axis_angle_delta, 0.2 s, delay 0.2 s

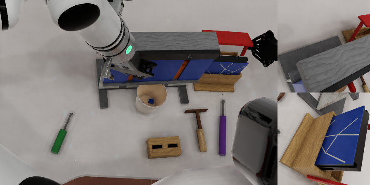R 453 -265 95, 57 48 -67, 62 28 73, 0. L 304 61 226, 14 -40 -90, -36 -87 34, 0. Camera -2 201 860, 38 -20 -90, -8 -98 18

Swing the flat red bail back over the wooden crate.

right position: -2.2 0.3 0.7; rotation: -0.42 -0.39 0.82 13.7
left position: -0.1 -0.4 0.2; rotation: 0.65 -0.54 -0.53 18.1
